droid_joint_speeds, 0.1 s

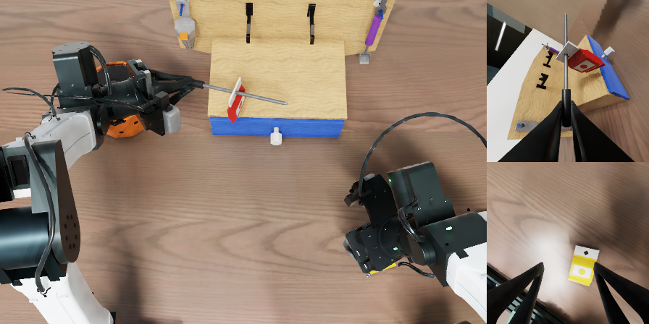R joints 18 65 31 -39 -13 -10, 195 -152 71, 21 29 -93, 50 -85 -15, 70. L joints 6 113 61 11 68 101, 439 146 148, 39 -89 -25, -53 0 -85, 13. Camera 11 34 915, 35 2 -94, 1 -100 -2

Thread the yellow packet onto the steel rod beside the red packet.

[0.11, 0.19, -0.02, -0.17, 0.29, 0.41, 0.23, 0.00, 0.00, 0.00, 0.00, 0.00, 0.00, 1.00]
